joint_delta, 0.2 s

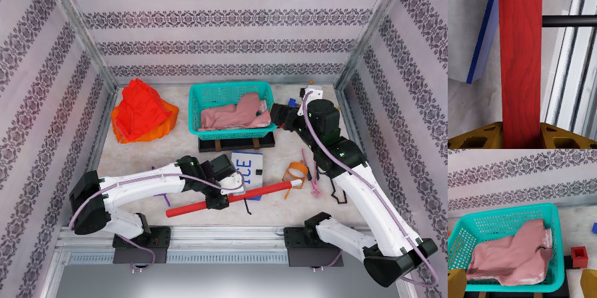R joints 26 57 66 -31 11 21, 311 -186 362, 90 23 -36, 13 -95 -28, 74. L joints -66 82 61 -51 11 11, 102 11 132, -4 -36 -93, -97 -20 12, 20. Camera -164 -4 945, 50 2 -87, 0 -100 -2

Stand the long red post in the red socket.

R504495501570550538499 L537475556486543459480
